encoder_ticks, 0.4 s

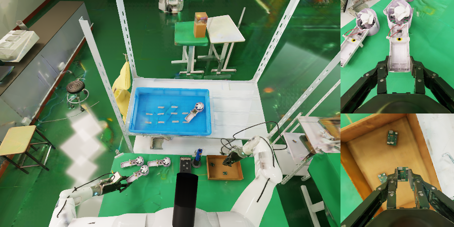R joints 108 -46 -79 33 -83 -77 11, 470 -372 72, 14 20 -97, 90 -42 5, 22. L joints -46 19 42 -48 34 66 24, 356 324 53, 44 -60 -67, -80 -60 0, 41. Camera -78 49 1335, 63 -1 -78, -1 -100 1
3278,1520,1151,2421,1106,1176,2177,22,1519,2266,2525,1501,2431,2801,2322,41

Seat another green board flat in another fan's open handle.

3327,1558,1132,2614,1090,1123,2294,11,1507,2261,2546,1388,2471,2746,2281,0
